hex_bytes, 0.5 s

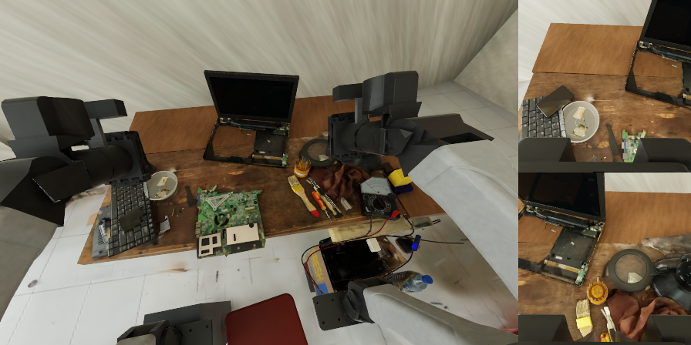R 191 369 315, -10 68 72, 99 -1 15, 23. L -267 353 244, -12 66 74, 99 -1 17, 19. Camera 587, 0 82 57, 100 1 0

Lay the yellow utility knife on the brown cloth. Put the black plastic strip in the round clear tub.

5708AA8C98C958F6C58DD6FF879ADD8B251B6A5A4F
